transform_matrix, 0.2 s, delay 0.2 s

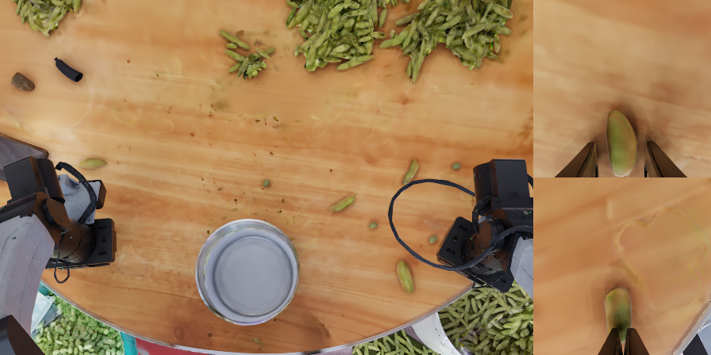R 283 -220 23, -1 0 -100, -51 -86 0, 5. L 293 352 13, 0 0 -100, 11 -99 0, 27. Camera 192 28 836, 26 6 -96, 2 -100 -6
right matrix: 0.863 -0.505 -0.011 0.283 -0.505 -0.863 0.001 -0.220 -0.010 0.005 -1.000 0.023; gripper: 0.005
left matrix: 0.993 0.115 0.000 0.293 0.115 -0.993 0.002 0.352 0.001 -0.002 -1.000 0.013; gripper: 0.027

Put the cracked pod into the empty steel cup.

right matrix: 0.863 -0.505 0.005 0.281 -0.505 -0.863 0.001 -0.220 0.003 -0.003 -1.000 0.034; gripper: 0.004
left gripper: 0.028
